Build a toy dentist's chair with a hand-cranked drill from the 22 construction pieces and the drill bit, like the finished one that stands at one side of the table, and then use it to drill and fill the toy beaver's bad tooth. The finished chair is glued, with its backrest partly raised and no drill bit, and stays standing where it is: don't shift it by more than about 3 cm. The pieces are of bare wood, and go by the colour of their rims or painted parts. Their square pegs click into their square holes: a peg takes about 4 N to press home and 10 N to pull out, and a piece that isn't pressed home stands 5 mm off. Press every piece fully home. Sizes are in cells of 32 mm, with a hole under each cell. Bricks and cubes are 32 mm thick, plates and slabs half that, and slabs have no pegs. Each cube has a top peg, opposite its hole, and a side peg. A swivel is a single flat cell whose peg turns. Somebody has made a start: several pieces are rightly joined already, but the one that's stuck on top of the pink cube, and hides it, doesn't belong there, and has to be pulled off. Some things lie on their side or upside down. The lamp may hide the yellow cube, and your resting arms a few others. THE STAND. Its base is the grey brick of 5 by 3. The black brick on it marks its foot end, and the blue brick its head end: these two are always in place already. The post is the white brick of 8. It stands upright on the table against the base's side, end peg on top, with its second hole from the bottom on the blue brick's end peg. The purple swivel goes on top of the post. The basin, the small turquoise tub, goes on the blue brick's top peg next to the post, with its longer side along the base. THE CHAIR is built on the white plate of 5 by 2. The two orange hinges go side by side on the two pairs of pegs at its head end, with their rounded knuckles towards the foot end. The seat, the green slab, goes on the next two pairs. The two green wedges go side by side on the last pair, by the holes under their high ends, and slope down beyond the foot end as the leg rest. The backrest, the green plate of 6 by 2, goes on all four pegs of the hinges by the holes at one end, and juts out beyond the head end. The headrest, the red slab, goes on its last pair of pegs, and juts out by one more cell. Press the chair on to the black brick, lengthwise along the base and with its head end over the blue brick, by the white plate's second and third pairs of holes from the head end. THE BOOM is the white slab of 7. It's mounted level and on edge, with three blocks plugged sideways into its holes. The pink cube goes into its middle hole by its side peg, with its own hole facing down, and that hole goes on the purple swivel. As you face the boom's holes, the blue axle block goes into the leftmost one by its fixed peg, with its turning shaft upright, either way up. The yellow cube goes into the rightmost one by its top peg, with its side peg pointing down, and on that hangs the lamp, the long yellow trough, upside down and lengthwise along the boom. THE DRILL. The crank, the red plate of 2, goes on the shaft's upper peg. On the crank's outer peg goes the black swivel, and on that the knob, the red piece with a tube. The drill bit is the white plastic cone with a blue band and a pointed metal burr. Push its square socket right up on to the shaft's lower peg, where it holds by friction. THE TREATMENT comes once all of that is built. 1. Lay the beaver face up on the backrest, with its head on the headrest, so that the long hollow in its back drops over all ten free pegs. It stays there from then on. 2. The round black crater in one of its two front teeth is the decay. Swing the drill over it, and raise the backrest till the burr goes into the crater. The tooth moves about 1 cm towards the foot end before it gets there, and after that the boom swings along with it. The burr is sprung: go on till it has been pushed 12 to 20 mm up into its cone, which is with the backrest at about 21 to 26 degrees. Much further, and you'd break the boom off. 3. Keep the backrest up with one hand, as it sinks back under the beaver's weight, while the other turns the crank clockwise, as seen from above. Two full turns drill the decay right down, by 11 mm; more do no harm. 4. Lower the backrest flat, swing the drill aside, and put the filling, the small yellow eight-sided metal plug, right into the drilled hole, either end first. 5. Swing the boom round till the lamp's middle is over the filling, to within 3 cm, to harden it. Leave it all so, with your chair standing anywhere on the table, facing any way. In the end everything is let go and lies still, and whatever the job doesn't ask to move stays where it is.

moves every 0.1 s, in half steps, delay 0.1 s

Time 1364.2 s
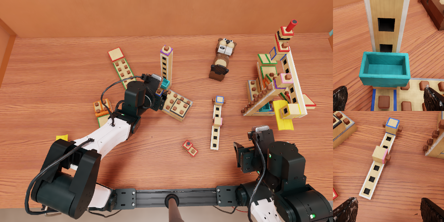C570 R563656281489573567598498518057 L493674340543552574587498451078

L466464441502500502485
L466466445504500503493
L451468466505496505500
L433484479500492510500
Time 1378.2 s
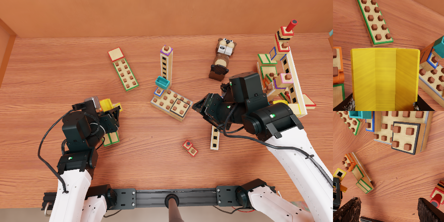C570 R526648305444577530569564465052 L454666314525555580589454503042

R438488517471508527500 L582484509505512460490
R442488516475506524500 L572484505505512464490
R438492515469508523500 L574492496499512463490
R432492518465508524500 L579496490495514460490
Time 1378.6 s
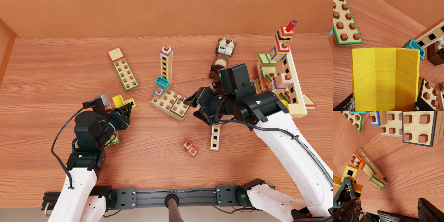C570 R519649309437575522560564452052 L466663316539544581580440495042

R444490514474506521500 L563498491496512469490
R443496512468508520500 L553500488493512472490
R435496512465508522500 L551496487495512473490
R423502518459508523500 L545494488496512477490
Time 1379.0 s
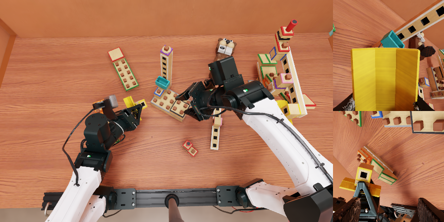C570 R511651312432572514552560439052 L475662315550538578569428491042

R431508511457508522500 L530496489495508483490
R444500506466506518500 L518496493496506489490
R451496503473504515500 L511494496499506494490
R455494502477502514500 L509494498
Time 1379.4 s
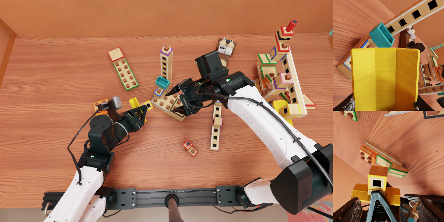C570 R503654316427568504543551425052 L480662314555535576563423491042

R457496502479502512500 L508494500
R464498499484500511500 L506494499
R468496498488500508500 L506494499
R470496496491498506500 L506494499
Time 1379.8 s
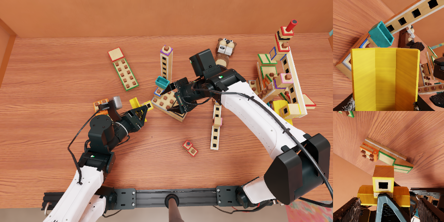C570 R499656317425566500539545420052 L480662314555535576562422491042

R468496498493498507500 L506494499
R470498498495498507500 L506494499
R474498497497498506500 L506494499
R479498494497496506500 L506494499
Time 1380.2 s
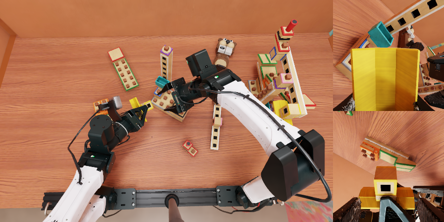C570 R496656317424565499538543418052 L480662314555535576562422491042

R481498492497496504500 L506494499
R483500493497496504500 L506494499
R485498493 L504494499
R487500493 L504494499
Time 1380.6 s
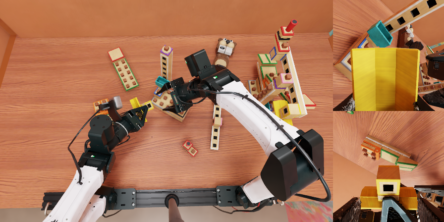C570 R495656317423564499538543418052 L480662314556535575562422490042

R487500493 L502496500
R487500493 L500496502
R487500493 L500496500
R487500493
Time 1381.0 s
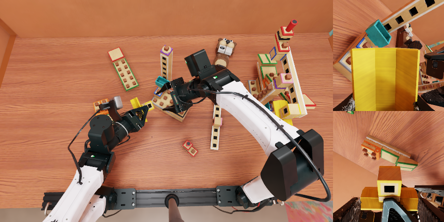C570 R495656317423564499537543418052 L481662314557535575561422490042

R487500493
R489498494
R493496497
R496494499
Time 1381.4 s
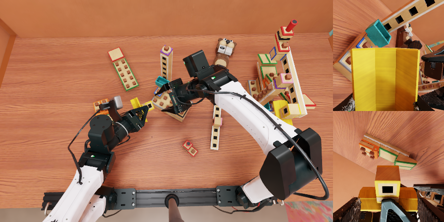C570 R494657316423564497538543418052 L481662314557535575561422490042

R496494501
R496494501
R498496502
R498496502
R498496502
R498496502
R498496502
R498496502
R498496502
R498496500
hold
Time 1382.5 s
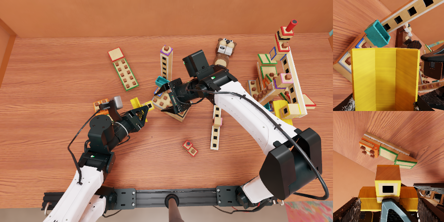C570 R494657316423563497538543418052 L481662314557534575562422489042

hold
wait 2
R487516495496500499518
R475532493492500499518
R479536490488502498509
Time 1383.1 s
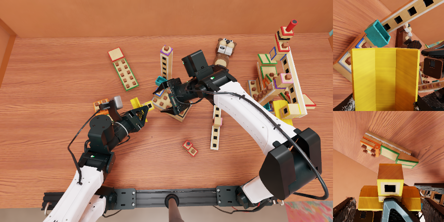C570 R492657317422562497538544419065 L481662314557534575562422489042

R481540490489504496500
R483538493491504496500
R488540490491502494500
R492544490491504492500
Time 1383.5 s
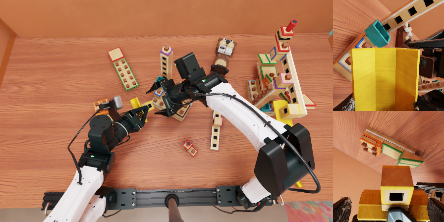C570 R487659316421561496538544418069 L481662314557534575562422489042

R493540493493504493500
R495538493495504493500
R497542493493504493500
R503540493494504491500
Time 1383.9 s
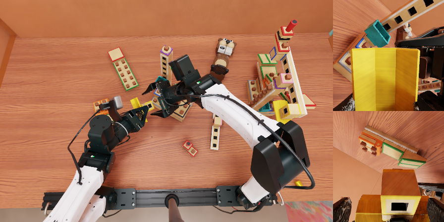C570 R483660316420560496538544419069 L481662314557534575562422489042

R503536494494504491500
R501532496495504493500
R498530500497504493500
R502528498497504493500
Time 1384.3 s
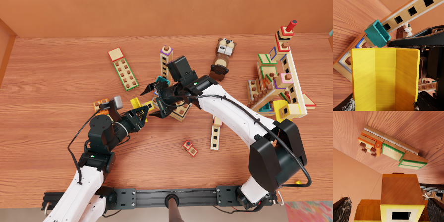C570 R481661316420560495538544418069 L481662314557534575562422489042

R507528497497504493500
R509524498497504493500
R511526496495504493500
R511526496496504491500
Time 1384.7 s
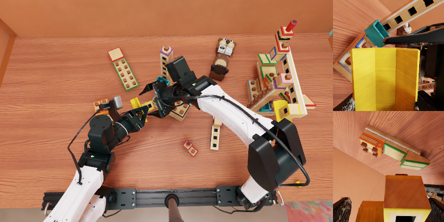C570 R481662317420560496537544418069 L481662314557534575562422489042

R511526494496502491500
R511526496495502493500
R511526496497502493500
R511524496497502493500
R511524496497502493500
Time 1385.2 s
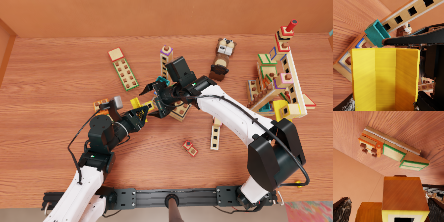C570 R481662317420560496537544418069 L481662314557534575562422489042

R511524496497502493500
R511524496497502493500
R511524496497502493500
R509522496497502493500
R509518496497502495500
R505512497
R505510497
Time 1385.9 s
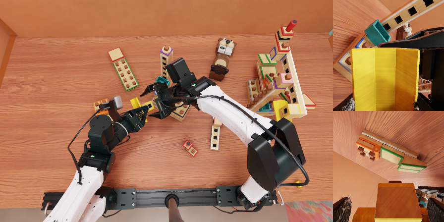C570 R481664316421562496537542418069 L481662314557534575562422489042

R504506499
R502506498
R504506499
R504506499
R502506498
R504506499
R504506499
R502506498
R504506499
R504506499
R504506499
R504506499
R502506498
R502504500
hold
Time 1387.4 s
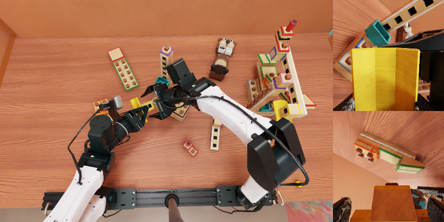C570 R482665316422562496538542417069 L481662314557534575562422489042

hold
hold
R502502500500500498460
R502502500500500498460
R502502500500500500460
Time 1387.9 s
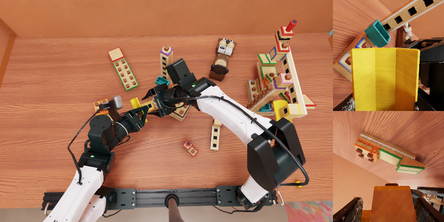C570 R482665316422562496538541417040 L481662314557534575562422489042

R500500502502500500469
R500500502502500500470
R500500502502500500470
R500500502500500500470
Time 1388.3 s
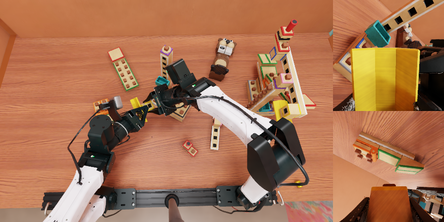C570 R482665316422562495538541417031 L481662314557534575562422489042

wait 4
L502500500500500500528
L502500500500500500528
L500500500500500500524
R500494502
R500492502
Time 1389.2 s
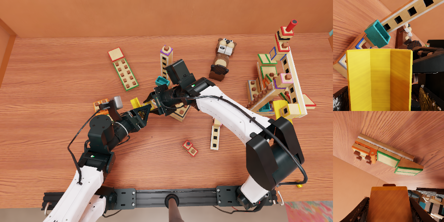C570 R482666316422563495538540417031 L481662314557534575562422489068

R500492502
R500492502
R500492502
R500492502
R500492502
R500492502
R500492502
R498492500
R498492500
R498492500
R500492502
R500492502
R498492502
R498492500
R498492500
R500492502
R500492502
R498492502
R498492500
R498492500
R498492502
R500492502
R500492502
R498492500
R498492500
R498492500
R506486513504504503490 L496498497
R513482527506508503490 L495496493
R535490539504516499490 L484490479
R557500551503524493490 L474486467
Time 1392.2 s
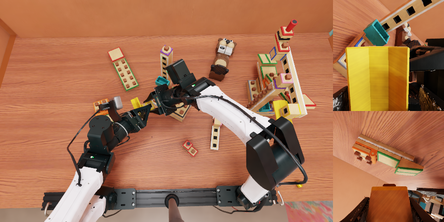C570 R483666317423563496537540416031 L480661313557535574562422489069

R577506537500530488490 L464478463505498507500
R587508512495530483490 L465480461506500511500
R568504496493524484490 L477486473506502511500
R567500488493522484490 L478482488511502518500
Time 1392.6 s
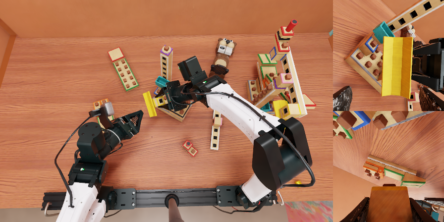C570 R494668322427568505529537412031 L474658307552536577565424492069

R575506479491524482490 L474482495513500529500
R569506478493522484490 L476484498511498527500
R571506479493524484490 L467480502512494533500
R575510469491524482490 L459482500511490539500
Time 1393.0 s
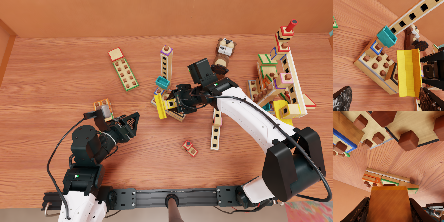C570 R503669319433574508523531408031 L471656305548539578573432489069

R566512472491522484490 L463484503512492535500
R568512472491524484490 L459482500513490537500
R574516465489524482490 L454486495509490540500
R567516468491522484490 L460486497507492536500
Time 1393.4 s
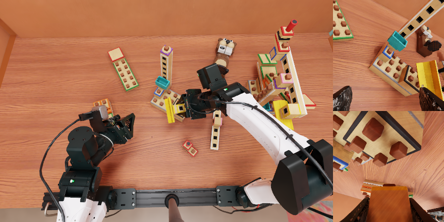C570 R513671314441580509516523404031 L466654304539543581583446489069

R567516468493522484490 L456480496509492538500
R572520461489524482490 L453484489506492542500
R564520461489522484490 L459484492507492536500
R564520461491522482490 L457482490507492538500
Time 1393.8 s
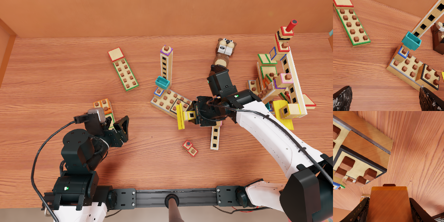C570 R523673309448585510509517402031 L461652301528547584592462491069

R570522454490522480490 L454484483502492541500
R563522459489520482490 L460486484501492537500
R563522459489522482490 L458482484503494537500
R566526451487522481490 L457486480501494539500
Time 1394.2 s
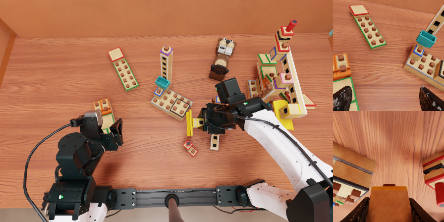C570 R532675302456589509501511401031 L455650298517551584598479494069

R559524454489520482490 L464488483502496533500
R557524456491520482490 L472488489501496527500
R556526453489520482490 L477492492500496520500
R554528453489518482490 L481494492499496516500
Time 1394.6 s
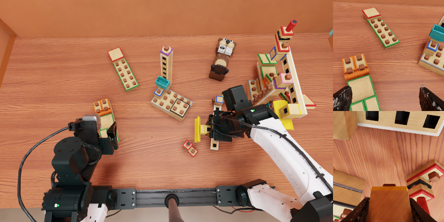C570 R539678295464593507494505400031 L451649296508553585600493495069

R546526460491516484490 L487494495500498510500
R541524465492514486490 L492496499501498506500
R536522468492514486490 L494498499
R529520473492512488490 L494498499
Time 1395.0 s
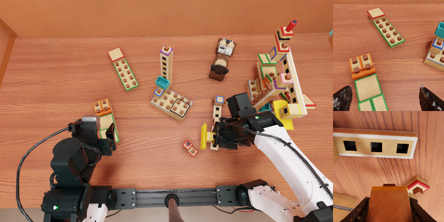C570 R545681290470595505489501401031 L450649295504553585600498496069

R524522478494510491490
R522524480495508493490
R520524481495508493490
R517522487497508493490
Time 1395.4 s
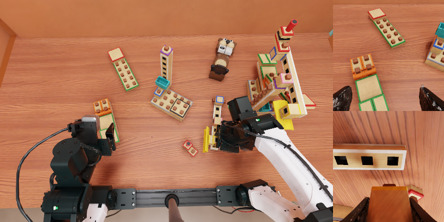C570 R547683287472596503487499401031 L449649295504553585600499496069

R516522491499506494490
R514524490499506496490
R514518492499506496490
R512514492499506496490
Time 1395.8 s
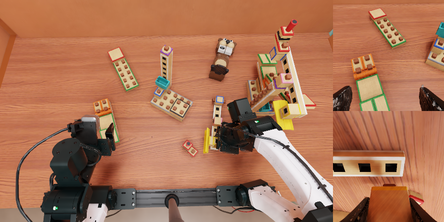C570 R548685287473596503486499401031 L449648295504553585600499496069

R512512492499506496490
R512512492499506496490
R512510492499506496490
R510510492499506496490
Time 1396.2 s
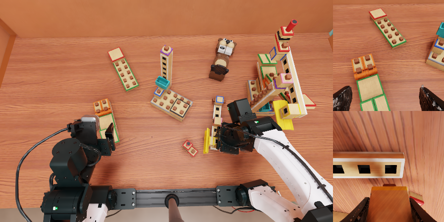C570 R548685287473596503486499401031 L449648295503553585600499497069

R510510492499506496490
R512510492499504496490
R510510492499504496490
R509510494499504496490
R509510494499504496490
R510510492499504496490
R510510492499504496490
R509510494499504496490
R510510492499504496490
R509510494499504496490
R509510494499504496490
R510510492499504496490
R510510492499504496490
R509510494499504496490
R509510494499504496490
R510510492499504496490
R510510492499504496490
R510510492499504496490
R509510494499504496490
R511516494500504498490
R509518498502504500490
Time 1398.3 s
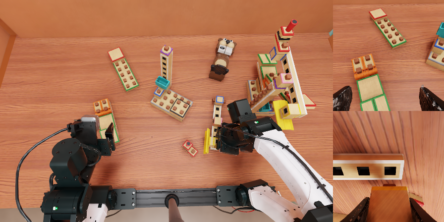C570 R548686286474596503485499401031 L449648295503553585600499497069

R509516496
R505516495
R505516495
R505514495
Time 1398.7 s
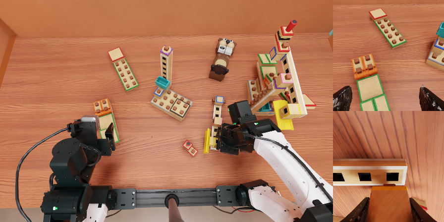C570 R549688287473596505484500401031 L449648295503553585600499497069

R505512493
R505510495
R505510493
R505510493
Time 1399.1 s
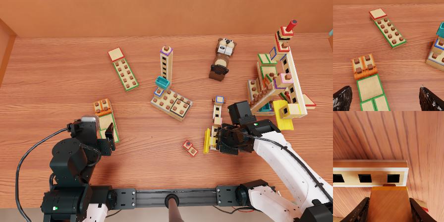C570 R549688287473596505484501401031 L449648295503553585600499497069

R505508493
R505508495
R505508495
R505508495
R505508495
R505508493
R505508495
R503504496
R502504498
R502504498
R502504498
R503504496
R503504496
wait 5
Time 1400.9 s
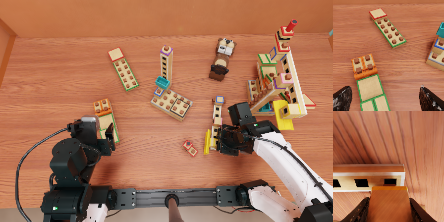C570 R549689286474596504483500401031 L449648295503553585600499497069

hold
R498502500
R496506497502500502490
R496506497
R498502498
hold
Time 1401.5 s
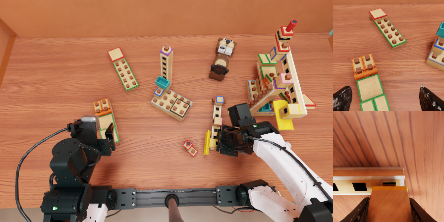C570 R549690286474596504483500401031 L449648295503553585600499497069

R500496502
R500496502
R498496502
R498496502
R498496502
R498496502
R498496502
R498496502
R498496502
R498496502
R498496502
R498496502
R498496502
R498496502
R498496502
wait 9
R499498504
R500506500500502500490
